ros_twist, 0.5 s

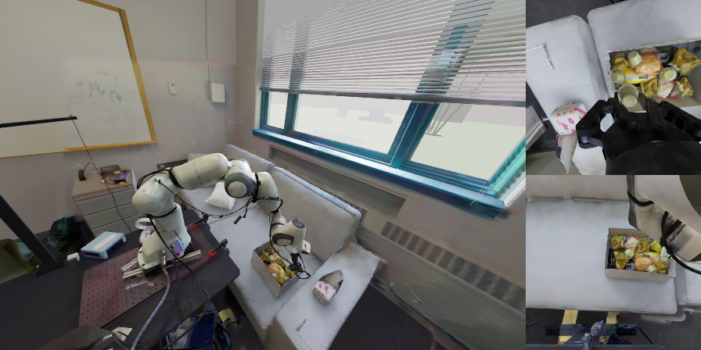R 487 -390 175, 0 -1 -100, 25 97 0, 47. Camera -73 -677 1075, 62 64 -45, 74 -67 6

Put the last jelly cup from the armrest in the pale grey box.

twist: {linear: {x: 0.097, y: 0.176, z: -0.031}, angular: {x: 0.02, y: 0.03, z: 0.22}}
gripper: {position: 0.013}
